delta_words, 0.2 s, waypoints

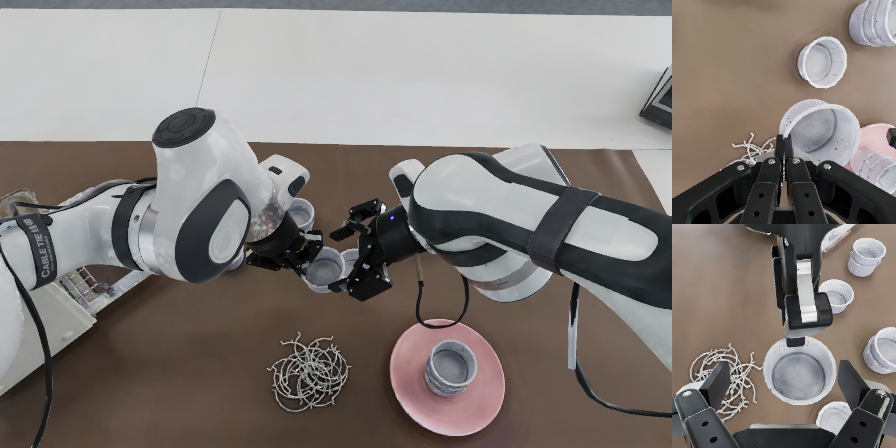R 4 594 332, -73 69 2, 2 0 100, 88. L -49 638 345, 30 95 3, 95 -30 8, 3. Camera 792, 1 83 56, 100 -2 0

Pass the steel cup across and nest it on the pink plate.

R right 4 up 1 away 3 tipright 2 L left 8 up 12 near 15 tipnear 1 cw 1 tipright 1 close 3
